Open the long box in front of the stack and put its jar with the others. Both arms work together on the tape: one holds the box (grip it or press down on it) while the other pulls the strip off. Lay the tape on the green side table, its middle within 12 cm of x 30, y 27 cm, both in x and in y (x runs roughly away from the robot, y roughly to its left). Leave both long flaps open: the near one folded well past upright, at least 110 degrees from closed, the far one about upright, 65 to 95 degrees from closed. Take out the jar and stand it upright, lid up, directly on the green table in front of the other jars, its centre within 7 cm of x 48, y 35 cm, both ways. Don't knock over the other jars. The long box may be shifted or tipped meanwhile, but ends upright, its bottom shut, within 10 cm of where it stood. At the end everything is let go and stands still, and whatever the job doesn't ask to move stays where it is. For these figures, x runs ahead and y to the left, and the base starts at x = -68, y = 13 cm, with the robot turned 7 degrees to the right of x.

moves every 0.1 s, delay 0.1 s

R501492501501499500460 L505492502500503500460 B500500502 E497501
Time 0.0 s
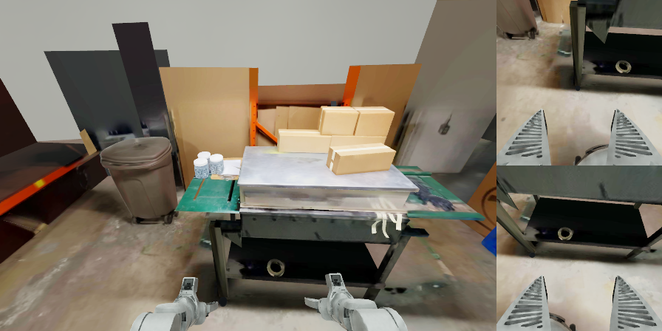C530 R566709354504585553600497498119e550607231 L447709350502585553600498499119e434607230 E500530

R502484503502497501460 L510485504501505499460
R505468505503494501460 L519468508502511499460
R509456506503492502460 L528457510502515499469
R514443509505490502460 L532446512503519498477
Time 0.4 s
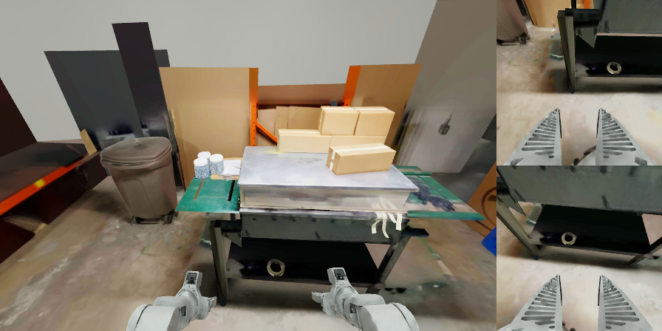C530 R566697357498582557600499505044e557607229 L456699352511584553599496485049e429606232 E500530

R515435511506489502460 L535439516503521498495
R515432511506488501473 L535435518504522499500
R514432512506487501491 L536434519504522499500
R513431512506487502500 L535434519504522499500
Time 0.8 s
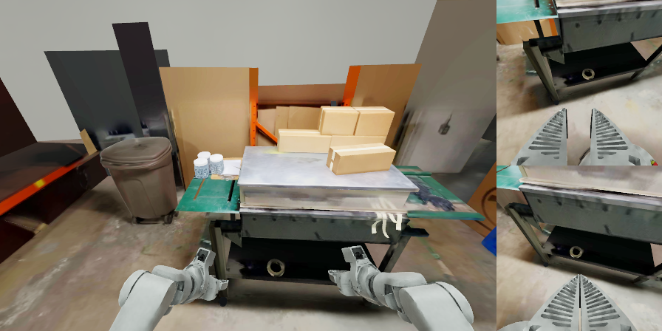C530 R571670363485577562598502522000e573606229 L472675357531581550589493456043e417602243 E500530

R513430513506488502500 L535434520504521499500
R513429515507488502500 L533436520505520499500
R513429515507488501500 L531438520505519498500
R513428516507488501500 L531437520504520499500
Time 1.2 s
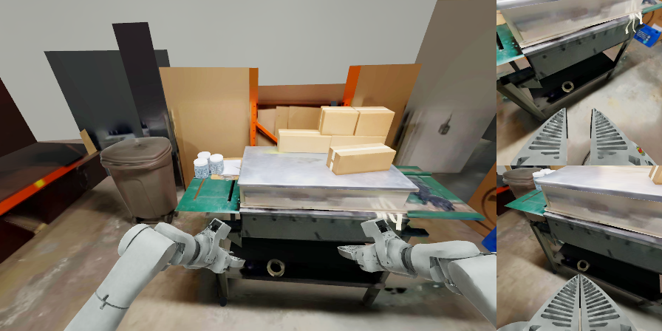C530 R575643368471571565593503538000e590601235 L488651362548577542572493431043e407591263 E500530

R512428516507487502500 L532434522504521499500e480451562
R513428516507488502500 L529432526506520499500
R513428517508488501500 L534429526506520498500
R512434516507489501500e534469522 L536429524506521498500
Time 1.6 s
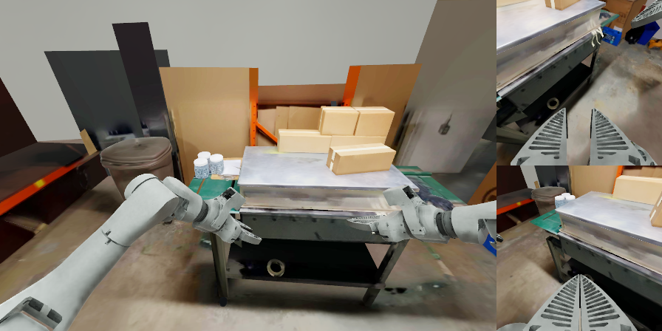C530 R578619373459564564586503552000e603593243 L501631366559575529551493414043e402576282 E500530

R511441514506490501500e529470520 L536427526506521498500e505435553
R510457510504494501500 L533432524505519498500e510439545
R507469507504496501500 L528435526506516498500
R503484504502498500500 L522452518505512498500
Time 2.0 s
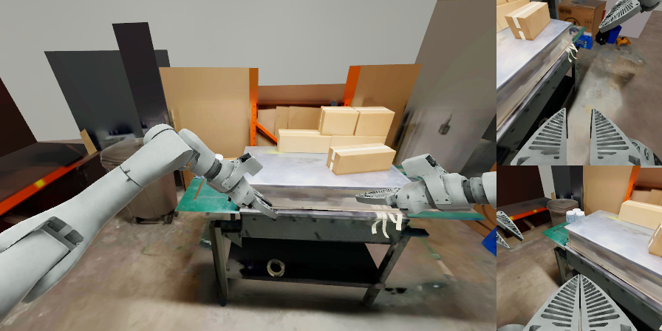C530 R581600377450559563579501561000e612584250 L515608372568572514525496403043e404556300 E500530

R501492502 L517465513504508498500
R499497500 L508483507502504499500
Re504496497 L503492503e501490503
Re504496497 Le499494501
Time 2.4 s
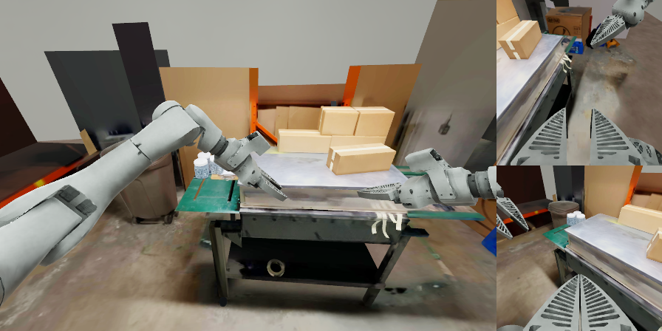C530 R581596378449558563578501562000e613582251 L521597375571570509514499401043e408546307 E500530

L499498503
L499499502
L499499502
hold
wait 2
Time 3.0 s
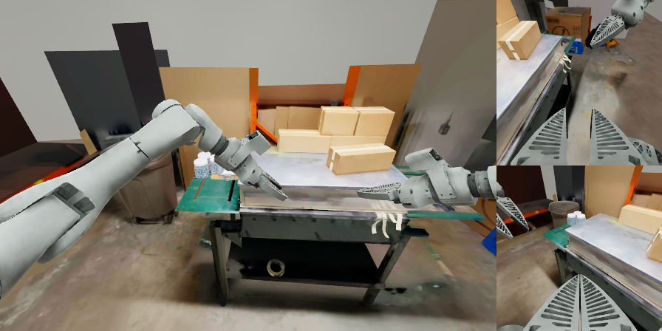C530 R582597378449559563578500562000e614582251 L521596376570570510514499401043e408545307 E500530

hold
B503496500
B507493500
B511490501
B514487500
B516486500
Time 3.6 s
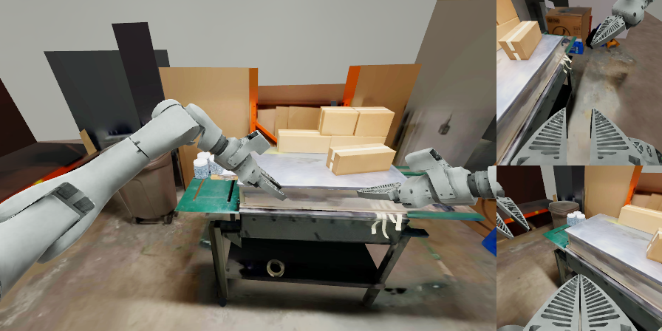C530 R582596378449558563578500562000e614581251 L521596377570570510515499401043e408545307 E500530

B517485500
B517485500
B517485500
B517485500
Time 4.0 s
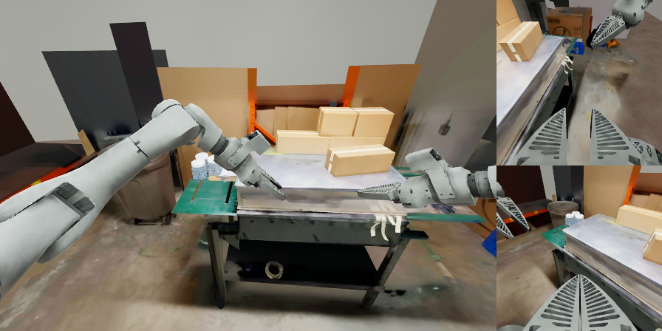C530 R588599379450558563578500562000e620584252 L527599378570570510514499401043e414548308 E500530

B518485501
B518484501
B518484500
B517484500
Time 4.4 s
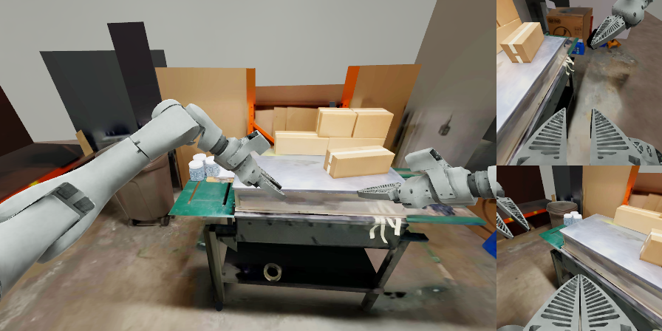C530 R586602376449558563578500563000e620587250 L525602374570570510515499401043e413551304 E500530

B517484500
B517485500
B517485500
B517485500
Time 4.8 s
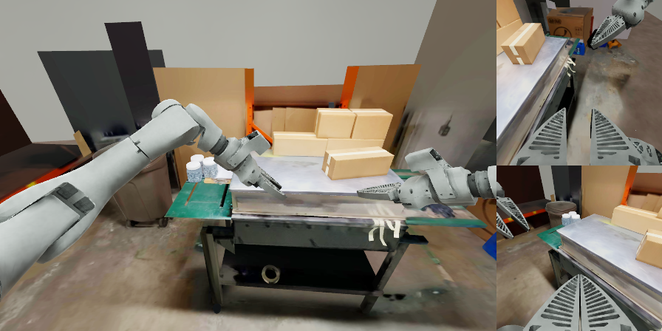C530 R589600379449558563578500563000e622584252 L528599377570570510515499401043e415548307 E500530

B518485501
B518485500
B518485500
B518485500
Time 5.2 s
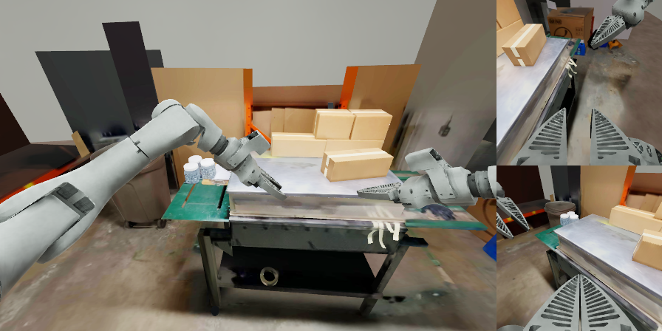C529 R590602383450558564579500561000e621587256 L529602382571570509513499401043e415551314 E500530

B517484500
B517484501
B517484500
B517485500
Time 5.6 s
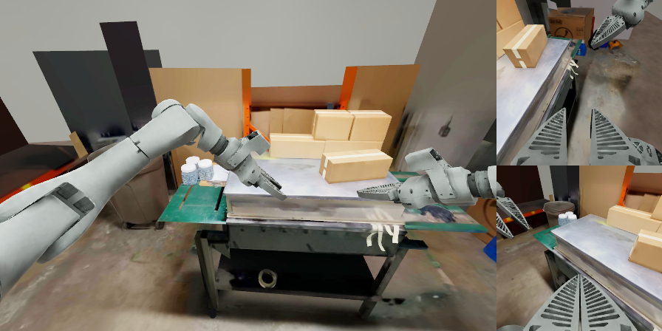C530 R591600379449558563578500562000e623585252 L529600377570570510514499401043e416549308 E500530

B517485500
B517485501
B517485500
B518485500
